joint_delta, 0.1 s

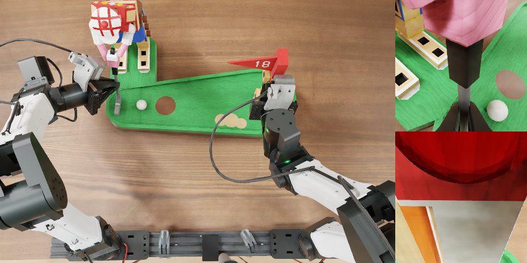R joints 26 85 24 46 27 7, 378 -149 151, 97 -2 -23, -3 -100 -1, 19. L joints 19 104 62 -26 57 51, 395 239 113, 47 -73 -50, -75 -63 21, 8. Camera 32 22 907, 28 1 -96, -1 -100 -1

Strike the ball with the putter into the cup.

R500500500500500500483 L525566629337468694494
